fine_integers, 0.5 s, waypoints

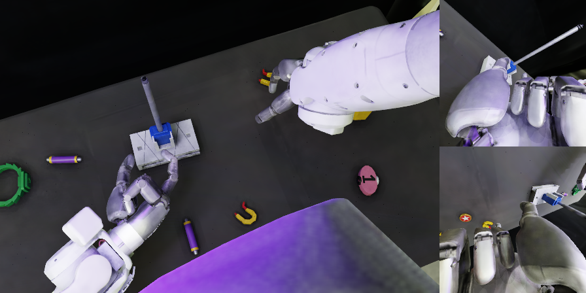R 488 -200 105, 2 39 -92, -66 70 28, 72, tips -39 -54 204, -36 -137 202, -14 -76 99, 6 -79 90, 22 -88 79. L 468 58 125, 96 -27 12, -28 -96 9, 49, tips -50 68 198, -46 126 199, -18 73 100, 1 74 93, 22 80 85. Camera 187 29 789, 35 -14 -93, -37 -93 0
48805,-19961,10535,-10286,27496,5444,7194,-3854,-5415,20442,-3641,-13747,20229,-1361,-7635,9949,592,-7902,9019,2223,-8780,7922,46773,5844,12506,19147,-1709,21321,4950,-4990,6760,19826,-4576,12592,19888,-1825,7330,9994,102,7415,9306,2157,8033,8534

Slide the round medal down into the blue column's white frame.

52995,-30823,5067,-10569,29576,17,7374,-3842,-5453,20445,-3602,-13667,20228,-1361,-7635,9948,592,-7902,9019,2223,-8780,7922,46784,5863,12495,19153,-1713,21330,5223,-4983,6780,19823,-4565,12565,19884,-1826,7331,9994,107,7407,9315,2157,8033,8534
